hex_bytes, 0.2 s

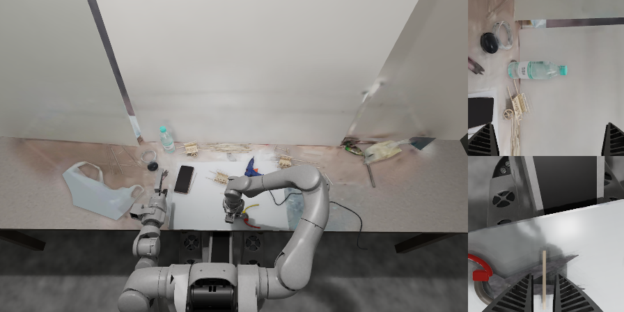R 18 1358 451, 0 100 0, -98 0 21, 23. L -301 1115 526, -1 34 94, 0 -94 34, 118. Camera 1383, 2 86 51, 100 -2 0

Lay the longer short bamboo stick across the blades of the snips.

8007FD725800800800C37800800800800800800037
